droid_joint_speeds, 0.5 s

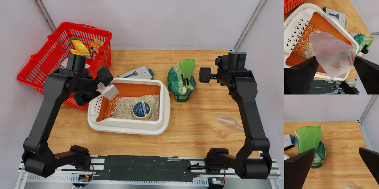R joints 0 71 74 -44 0 1, 354 -309 271, 75 -1 -67, -2 -100 0, 86. L joints -15 71 86 -73 17 -50, 255 183 286, 42 -42 -81, 36 -74 57, 62. Camera -158 2 945, 50 3 -86, 2 -100 -2

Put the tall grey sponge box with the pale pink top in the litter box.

[0.00, 0.00, 0.00, 0.00, 0.00, 0.00, 0.00, -0.07, 0.06, -0.81, 0.52, 0.01, -0.49, 0.32]
